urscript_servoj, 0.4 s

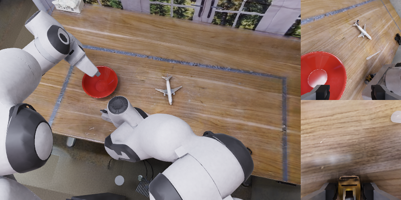R joints 37 39 8 -118 -13 156 110, 399 166 11, 0 0 -100, -17 -98 0, 31. L joints 20 21 -5 -112 -31 113 116, 557 314 197, -11 -55 -83, -60 -63 49, 51. Camera 166 11 1022, 35 7 -94, 19 -98 0
servoj([0.6494, 0.6722, 0.1414, -2.0637, -0.2199, 2.7236, 1.9183]) # right
rq_move(155) # right
servoj([0.3507, 0.3663, -0.0918, -1.9539, -0.5335, 1.9726, 2.0322]) # left
rq_move(88) # left

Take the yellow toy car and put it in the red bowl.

servoj([0.6473, 0.6644, 0.1445, -2.0691, -0.2245, 2.7161, 1.9187]) # right
rq_move(190) # right
rq_move(80) # left
